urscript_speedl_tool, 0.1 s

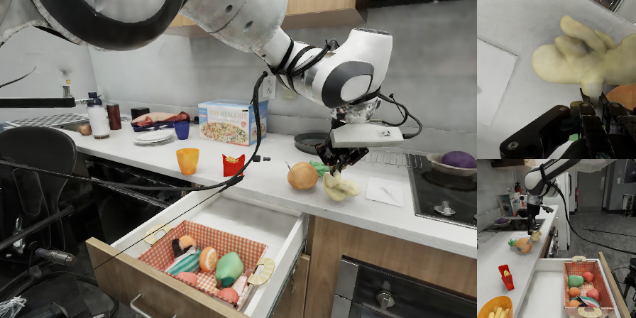R 259 276 618, 2 96 28, -100 1 4, 11. Camera 551, 0 36 93, 100 1 0

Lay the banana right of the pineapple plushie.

speedl(in_tool([0.000, 0.000, 0.000, 0.00, -0.02, 0.00]), a=5)
rq_move(255)
